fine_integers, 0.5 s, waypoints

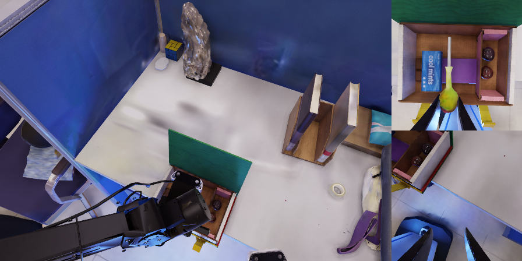R 210 -207 102, 55 19 -82, 33 -95 0, 40. L 302 -3 103, 41 -6 -91, -16 -99 0, 23. Camera 166 -77 747, 50 13 -86, 24 -97 0
21011,-20713,10219,-28617,-4816,-9134,4050,30241,-341,10255,30283,-2434,6615,2279

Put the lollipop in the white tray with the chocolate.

20998,-20656,10229,-28589,-4847,-9129,4040,31606,-2277,7809,30368,-2541,6669,976
